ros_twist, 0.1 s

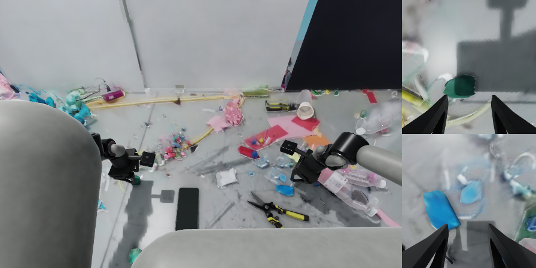R 442 -279 64, 19 18 -97, 77 -63 3, 41. L 448 299 61, 0 -16 -99, -100 5 0, 44. Base. Camera 64 60 676, 69 0 -72, -1 -100 0

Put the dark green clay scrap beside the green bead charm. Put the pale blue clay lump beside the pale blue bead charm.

right_twist: {linear: {x: 0.026, y: 0.023, z: -0.009}, angular: {x: 0.00, y: 0.03, z: -0.01}}
right_gripper: {position: 0.043}
left_twist: {linear: {x: 0.027, y: 0.013, z: -0.004}, angular: {x: 0.00, y: 0.00, z: 0.00}}
left_gripper: {position: 0.046}
cmd_vel: {linear: {x: 0.000, y: 0.000}, angular: {z: 0.00}}
